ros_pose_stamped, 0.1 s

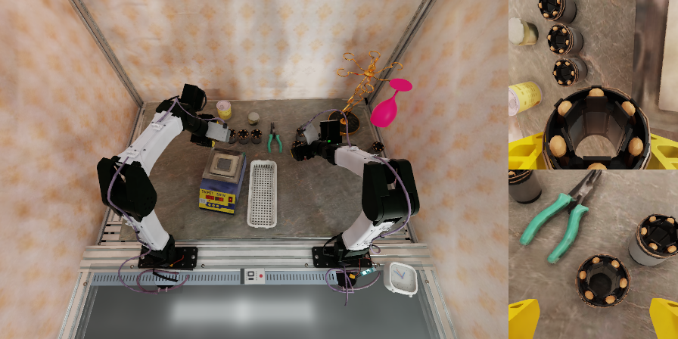R 423 -199 83, 59 38 -71, 54 -84 1, 78. L 407 154 177, 35 -30 -89, -89 20 -41, 50. Camera -115 3 852, 49 0 -87, 0 -100 0
right_pose: {position: {x: 0.4227, y: -0.1985, z: 0.0830}, orientation: {x: -0.887, y: -0.264, z: -0.364, w: 0.104}}
right_gripper: {position: 0.0779}
left_pose: {position: {x: 0.4069, y: 0.1543, z: 0.1767}, orientation: {x: -0.589, y: 0.773, z: -0.232, w: 0.048}}
left_gripper: {position: 0.0500}

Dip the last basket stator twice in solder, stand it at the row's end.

right_gripper: {position: 0.0781}
left_pose: {position: {x: 0.4428, y: 0.1403, z: 0.2138}, orientation: {x: -0.592, y: 0.710, z: -0.381, w: -0.013}}
left_gripper: {position: 0.0091}
